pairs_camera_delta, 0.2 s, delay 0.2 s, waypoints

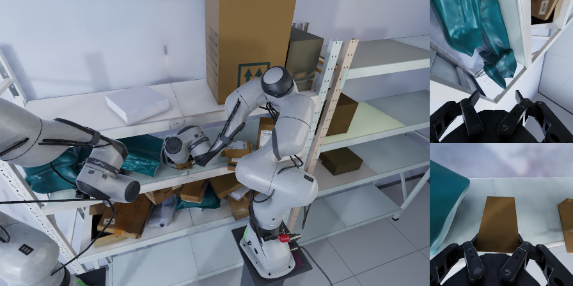R -163 96 1261, -1 25 97, 99 -16 5, 85. L -545 130 944, -83 -6 56, -17 97 -15, 88. Camera 907, 0 -80 -61

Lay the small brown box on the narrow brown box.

R: position x=+32 y=+1 z=-72 rotation rx=+1.7 ry=+15.3 rz=-8.2 grip=-40 | L: position x=+45 y=+7 z=-68 rotation rx=-10.3 ry=-0.2 rz=+5.2 grip=-1
